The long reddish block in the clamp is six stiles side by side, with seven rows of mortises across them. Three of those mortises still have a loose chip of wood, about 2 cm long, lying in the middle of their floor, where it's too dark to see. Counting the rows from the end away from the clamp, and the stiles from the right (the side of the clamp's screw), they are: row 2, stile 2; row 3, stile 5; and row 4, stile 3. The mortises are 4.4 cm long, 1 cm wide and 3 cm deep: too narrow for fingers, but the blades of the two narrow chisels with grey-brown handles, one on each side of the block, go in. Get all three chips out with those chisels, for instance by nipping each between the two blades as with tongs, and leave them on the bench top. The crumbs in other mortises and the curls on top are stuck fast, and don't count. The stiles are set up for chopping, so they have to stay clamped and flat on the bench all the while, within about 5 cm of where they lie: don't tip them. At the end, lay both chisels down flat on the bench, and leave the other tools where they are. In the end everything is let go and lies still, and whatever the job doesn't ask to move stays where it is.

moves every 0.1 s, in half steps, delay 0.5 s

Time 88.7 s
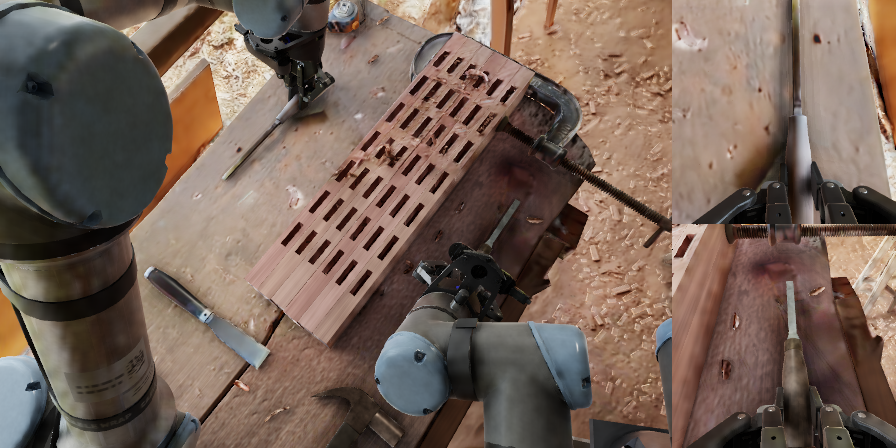C570 R541685296537578550579502438026 L472685379483597480424500566023

R500498498500500500523 L500498500500500500526
R500496500500500500523 L500496500500500500526
R500496500500500500523 L500496500500500500526
R500486500500500500516 L500486500500500500525
R498476500 L500476500500500500510
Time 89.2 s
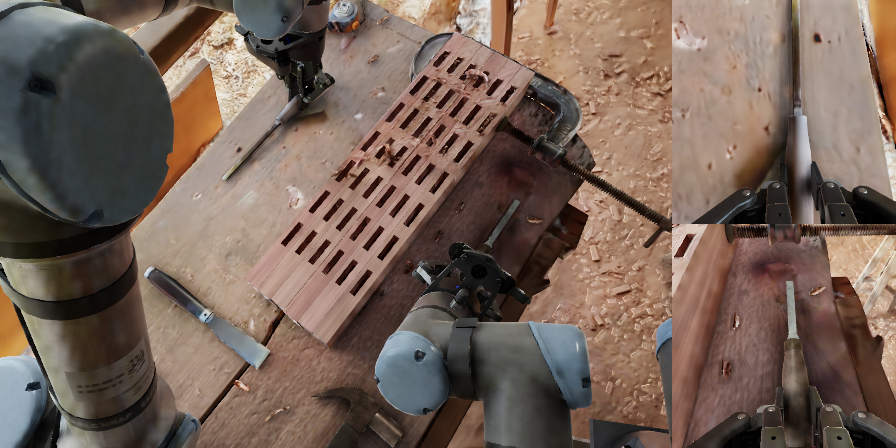C570 R541685296537578550578502438026 L472685379483596480424500566023

R498450500 L500448500
R498426500 L500424502
R498394500 L500392502
R498370500 L500368502
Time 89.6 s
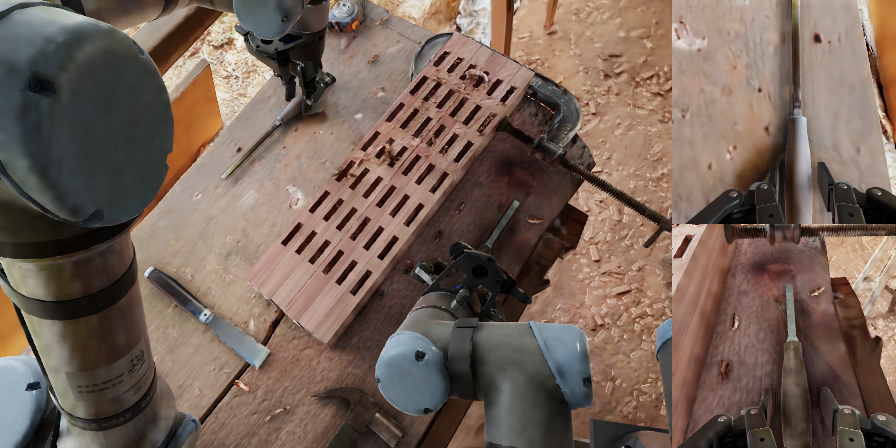C570 R542684296538578550578502438048 L472685379483596480424500566048

R500352500 L500350500
R500342500 L500340500
R502376500 L500374500
R502414500 L500412500
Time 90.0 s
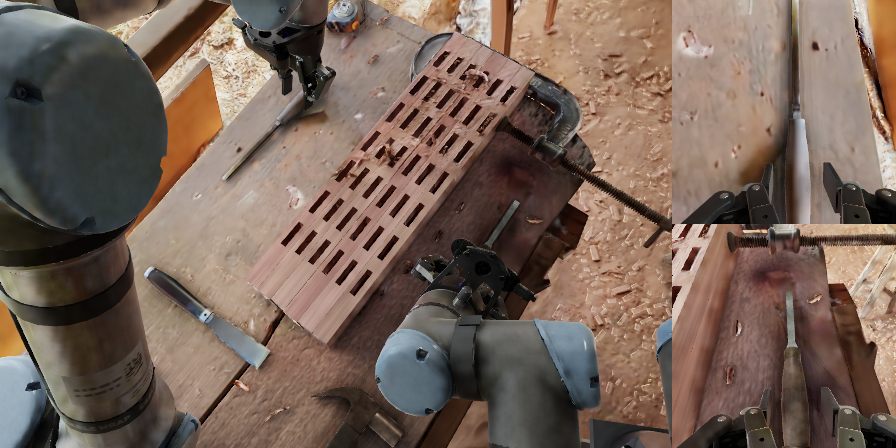C570 R542678296538578550578502438048 L472679379483596480424500566048

R502450500 L500448500
R500474500 L500474500
R498488500 L500486500
R498494500 L500494500
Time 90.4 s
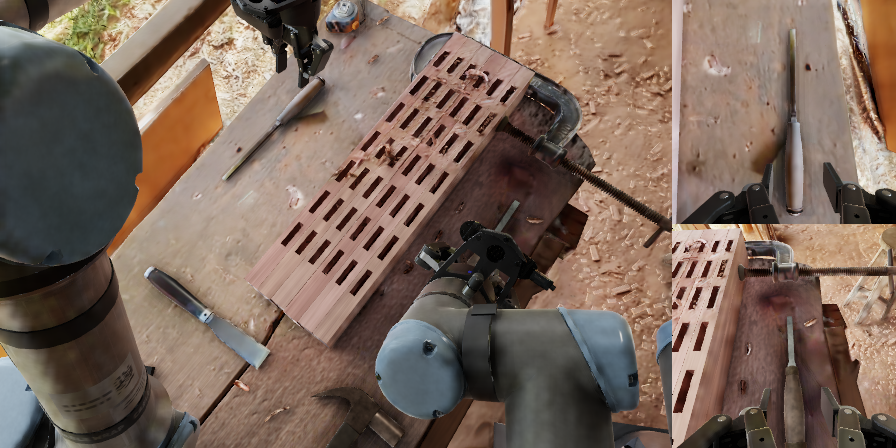C570 R541661296538578550578502438048 L472662379483596480424500566048

hold
hold
R500504500 L500504502
R500504500 L500504502
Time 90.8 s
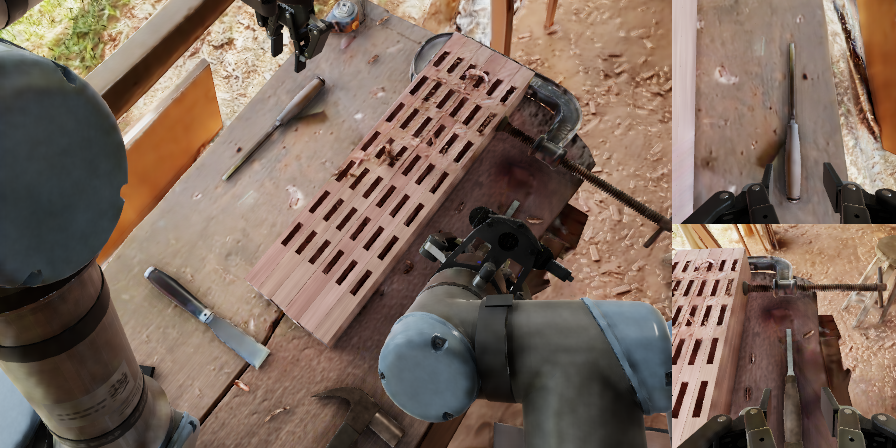C570 R542655296538578550578502438048 L472656379483596480424500566048

R500504500 L500504502
R500504500 L500504500
R502504500 L500504500
L500504500
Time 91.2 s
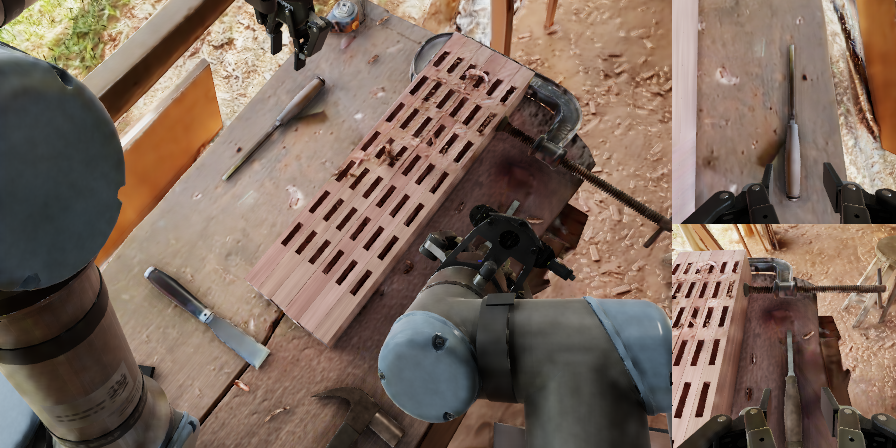C570 R541654296537578550578502438048 L472655379483596480424500566048

L500504498
hold
hold
hold
hold
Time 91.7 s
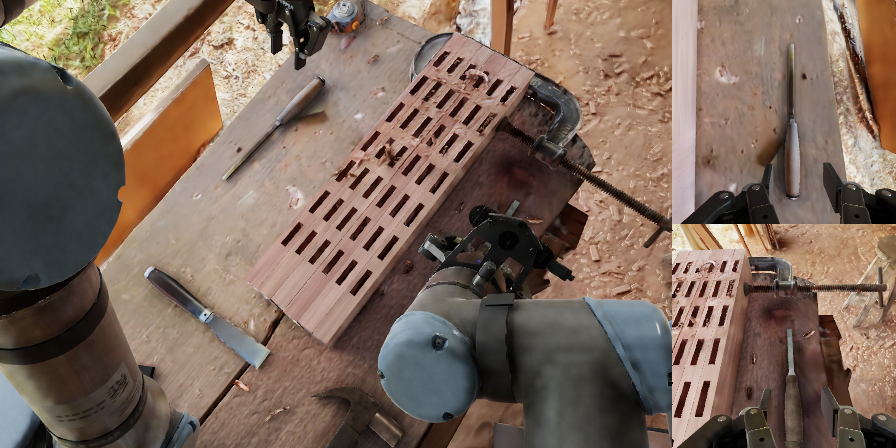C570 R542655296537578550578502438048 L472655379483597480424500566048

hold
hold
hold
hold
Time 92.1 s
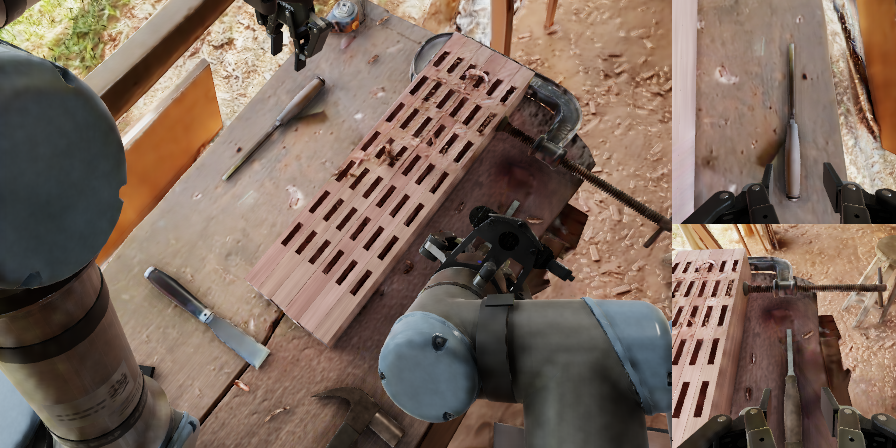C570 R542655296538578550578502438048 L472655379483596480425500566048

hold
hold
hold
hold
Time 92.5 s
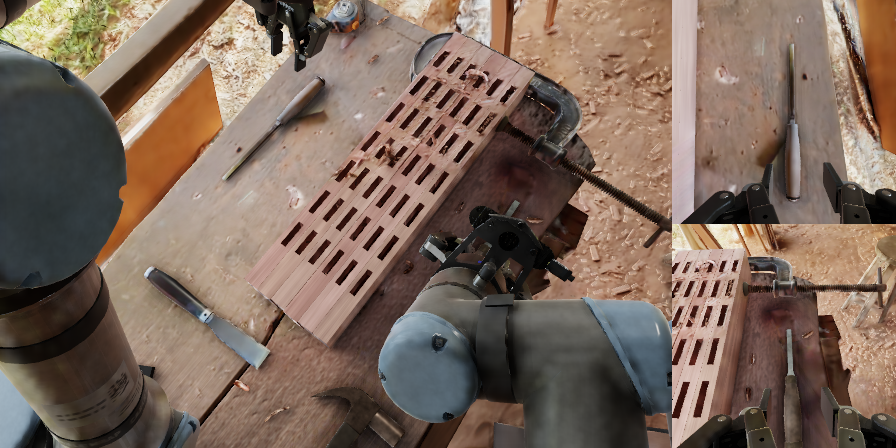C570 R542655296538578550578502438048 L472655379483596480424500566048

hold
hold
hold
hold
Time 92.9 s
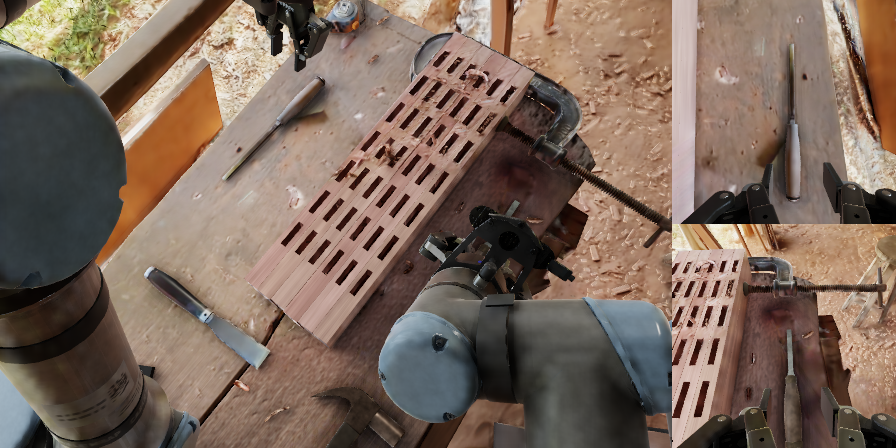C570 R542655296537578550578502438048 L472655379483596480424500566048

done
